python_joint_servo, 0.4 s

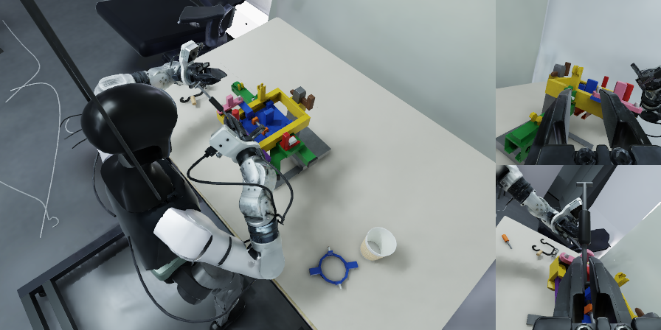R joints -42 -40 2 -49 32 35 37, 231 20 278, 30 95 2, 74 -24 63, 4. L joints -47 83 -48 16 -111 -8 -71, 315 169 252, 38 -88 28, -92 -31 24, 27. Camera -35 -357 824, 34 40 -85, 76 -65 0
right.servo_j([-0.736, -0.698, 0.036, -0.849, 0.552, 0.610, 0.644])
right.gripper.move(0.004)
left.servo_j([-0.828, 1.454, -0.846, 0.277, -1.930, -0.136, -1.232])
left.gripper.move(0.027)

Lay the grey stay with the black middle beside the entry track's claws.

right.servo_j([-1.036, -0.463, 0.152, -0.712, 0.525, 0.691, 0.294])
right.gripper.move(0.000)
left.servo_j([-0.920, 1.092, -0.675, 0.090, -1.944, -0.396, -1.180])
left.gripper.move(0.026)
